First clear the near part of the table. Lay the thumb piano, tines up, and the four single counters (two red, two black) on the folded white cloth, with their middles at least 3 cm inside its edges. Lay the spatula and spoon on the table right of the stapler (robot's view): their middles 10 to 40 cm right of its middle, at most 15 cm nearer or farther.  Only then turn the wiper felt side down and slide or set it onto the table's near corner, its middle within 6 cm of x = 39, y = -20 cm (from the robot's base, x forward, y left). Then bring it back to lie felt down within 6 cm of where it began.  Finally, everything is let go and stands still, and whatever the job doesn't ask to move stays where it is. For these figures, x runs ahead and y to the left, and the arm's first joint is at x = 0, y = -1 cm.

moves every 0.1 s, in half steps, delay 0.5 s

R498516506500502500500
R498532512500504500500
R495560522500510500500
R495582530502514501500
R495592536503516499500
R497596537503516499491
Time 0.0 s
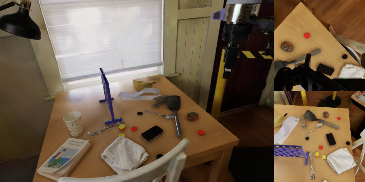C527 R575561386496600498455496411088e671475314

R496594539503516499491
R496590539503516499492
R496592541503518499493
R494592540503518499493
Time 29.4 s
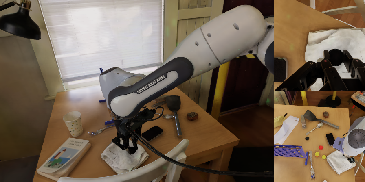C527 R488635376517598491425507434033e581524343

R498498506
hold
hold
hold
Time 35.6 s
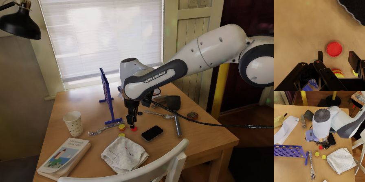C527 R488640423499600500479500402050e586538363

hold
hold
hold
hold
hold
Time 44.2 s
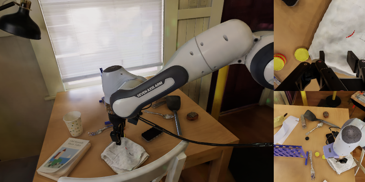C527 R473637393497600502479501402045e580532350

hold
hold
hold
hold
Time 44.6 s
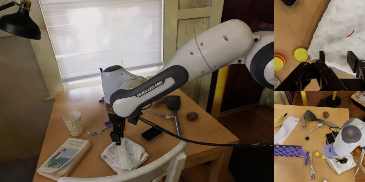C527 R473637393496600501478500402045e581532350

hold
hold
R504502499
hold
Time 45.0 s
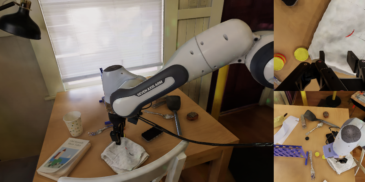C527 R473636393496600501478500402045e581532350

hold
hold
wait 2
R503482503
R506466506
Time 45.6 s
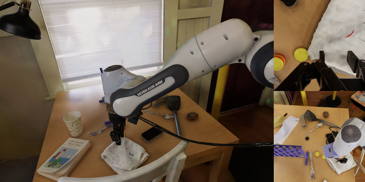C527 R473636393496600501478500402045e581532350

R524460529501502503500
R544462547501506504500
R562466564502508507500
R549480549502506507500
R553488550502506507500
R554494548501508509500
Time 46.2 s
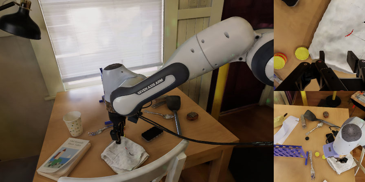C527 R473633394496600501478500402045e582529351

R558498556503510511500
R545498544501508509500
R548498549501508509500
R548496553501508511500
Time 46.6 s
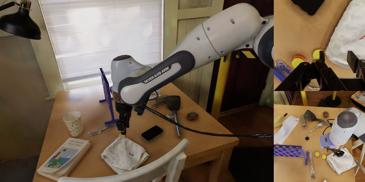C527 R481629403494600503474501404045e586522353

R554496561502510513500
R542496547501508511500
R546496552503508509495
R546494554503508511495
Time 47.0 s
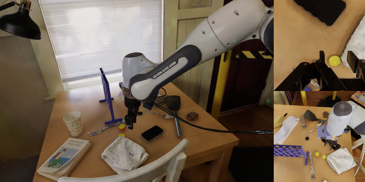C527 R490629412490599504469501405045e591516356

R552494562505510512495
R539496550503508509500
R542496553503508509500
R543494558505508512500
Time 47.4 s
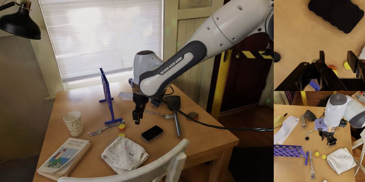C527 R498629420486599506464501407043e595512359

R548494568505510512500
R538496554503508509500
R541498557503508509500
R540498559505508512500
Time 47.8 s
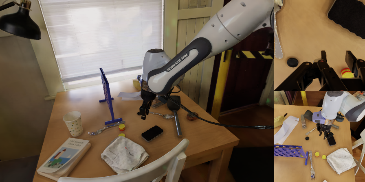C527 R505629428483598508459500409040e599509361

R543500564507510513500
R534500553505508510500
R527506546503506509500
R519510540503504509500
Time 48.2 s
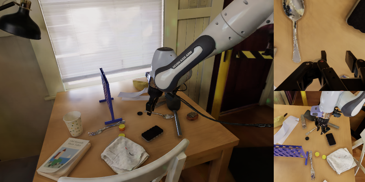C527 R512629436480598510455500410040e602508364

R514514536503504509500
R511514533503504509500
R505514531501504509500
R498514527502502507500
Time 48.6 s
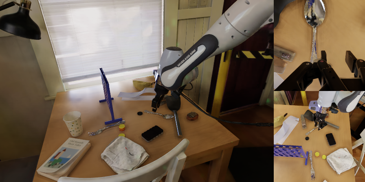C527 R520630444478597513451501413040e605507366

R491516522502502507500
R486520519502500507500
R483526515502500507500
R481530515503500505500
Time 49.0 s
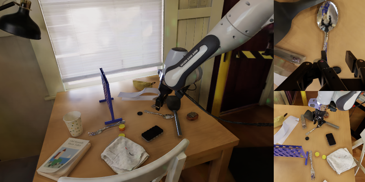C527 R525632448476596515449501414040e607507368

R482528517
R482522517
R480516517
R479512519
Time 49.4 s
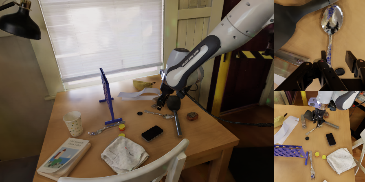C527 R526633448476596515449500414040e607508369

R479510519
R479510519
R480510517
R483508514
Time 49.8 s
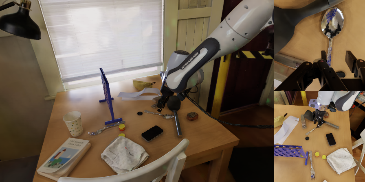C527 R526635448476596515448500414040e607509369

R488506511
R492502506
R497498503
hold
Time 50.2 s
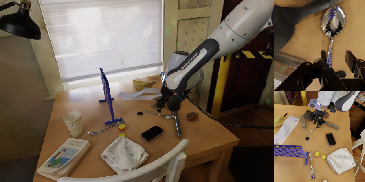C527 R525636449474595516448500414040e606510370

R501496498
R503498497
R504498495
R504498495
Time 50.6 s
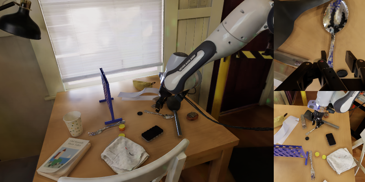C527 R523637451473595516448500414040e606511371

R504498495
R504500495
R504500495
R504498495
R504500495
R503500497
R503500497
R505498497
R503498497
R503498497
R503496499
R503496499
R504510499
R507522498
R509530499
R506532502
R502532507501502503500
R498530512
R498530514
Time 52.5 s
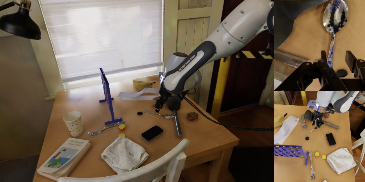C527 R524638450474595516449500414040e606512371

R497532516
R497532516
R495528515
R495522515
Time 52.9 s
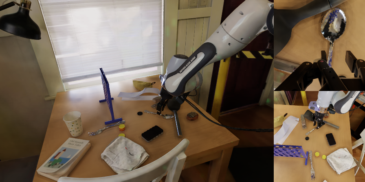C527 R525641448475596515448499415040e605512371

R493518515
R491514516
R491512516
R491512516
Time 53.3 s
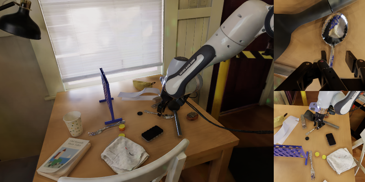C527 R526643448475596515448500415040e605513371

R491512516
R492512512
R493510510
R491506508501502503460
R492500506500500500460
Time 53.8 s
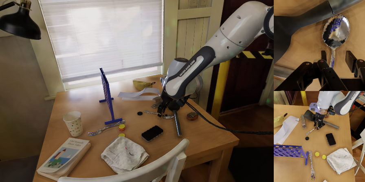C527 R526644449475596515448500415040e605514372

R493498502500500500463
R496496501500500500472
R501498498498500499481
R503500497499500497490
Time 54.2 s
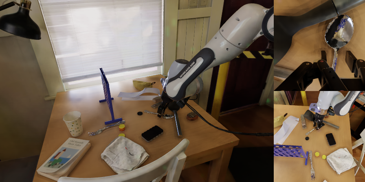C527 R526646450473595516448500415033e605515373

R503500497499500497493
R503500497499500497493
R503500497499500497493
R503500497
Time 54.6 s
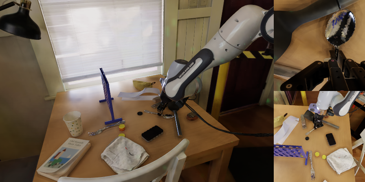C527 R525645451473595517448500415008e605516373

R503500497
R503500497
R505500497
R505500497
R505500497
R505500497
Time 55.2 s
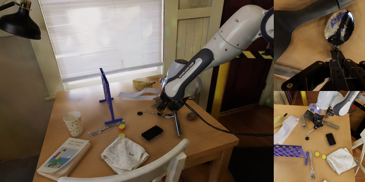C527 R525645451473595516448500415008e605516373

R505500497
R505500497
R505500497
R504500499
hold
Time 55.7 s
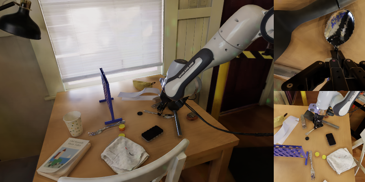C527 R525645451473595516448500415008e604516373

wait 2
R503482499
R503464499
R502420501
R500378500
R504346508501504503493
R508332513501510503493
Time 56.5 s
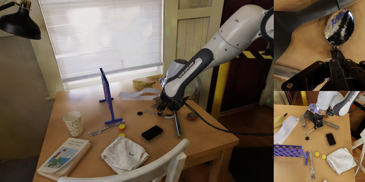C527 R525645450474595516448500415008e605515373

R525346539504520501493
R536368564504526501493
R542412578504528499493
R539448588503526499493
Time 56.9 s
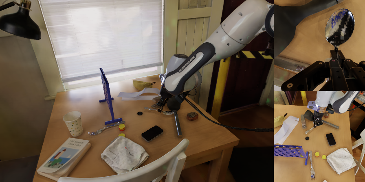C527 R525631452474595515446499416008e608509369

R531472594504524499493
R524488598504522501493
R519498605504522501493
R518504610504522501493
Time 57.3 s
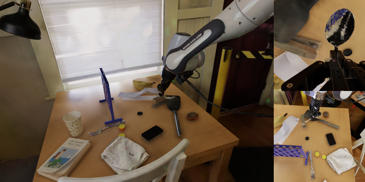C527 R531612460476595518435499424008e612501366

R504506587506514502493
R503508589506514502493
R505506592503516503493
R511504604503520503493
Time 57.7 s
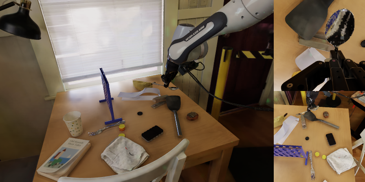C527 R539608472480596521426499433008e613502368

R505504585505514504493
R505514590505514504493
R505524590503516503493
R509530599503520503493
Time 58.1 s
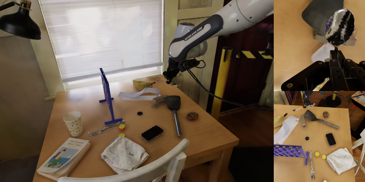C527 R543609482483596523420500440008e612507372

R509550599505522504493
R506568594505522504493
R502580587505522504493
R493592569505518504493
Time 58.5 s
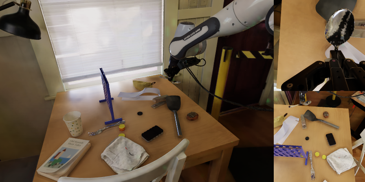C527 R547610491485596524416500446008e612513376

R487598555505514506493
R482598543505512506493
R482570536506508506493
R481560534506504508493
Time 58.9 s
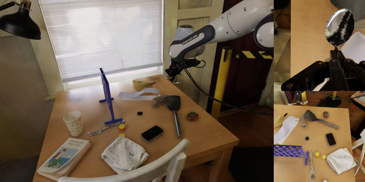C527 R552619502489596526409501458008e610524382

R480550531508500509493
R482546532508500509493
R482542530508500509493
R483538528508500509493
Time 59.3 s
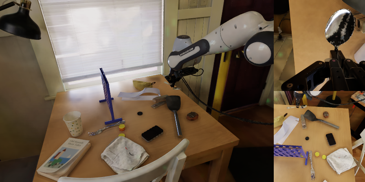C527 R553631505492596526407502464008e609534386

R483532528508500509493
R483528526507500511493
R483524526507500511493
R483524526507500511493
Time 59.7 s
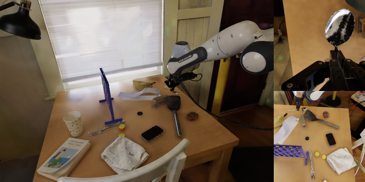C527 R553638505493596526407503464008e608540387

R484524524507500511493
R482522524507500511493
R482518524507500511493
R482512524507500511493
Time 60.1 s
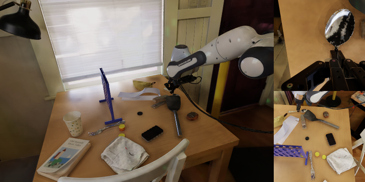C527 R552642506493596526407503464008e608544388

R483508522507500511493
R485506522507500511493
R485506520507500511493
R488506517506500508493
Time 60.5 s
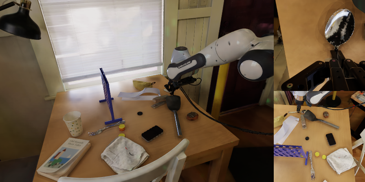C527 R552644506493596526407503464008e608546388

R490506512503498505516
R492504506501498504516
R495500503501498503516
R498498499500498500507
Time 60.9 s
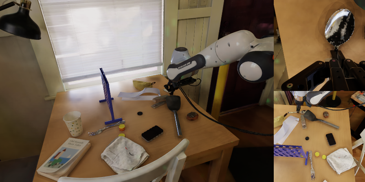C527 R551645508491596528406502465008e609548388

hold
R499500496
R502500494
R502502494
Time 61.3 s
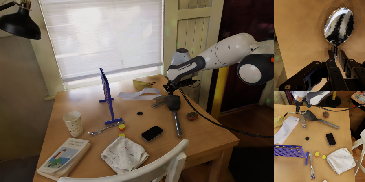C527 R550645509489595529406500465024e609550389

R502502494
R502502494
R502502494
R502500494
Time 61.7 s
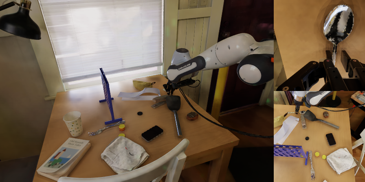C527 R550645509489595530406500465024e609550389

R502500494
R502500494
R503500497
R503498497
R504498499
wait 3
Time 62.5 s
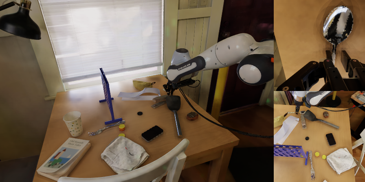C527 R550646509489595529407500464024e609550389

hold
hold
hold
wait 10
R498482499
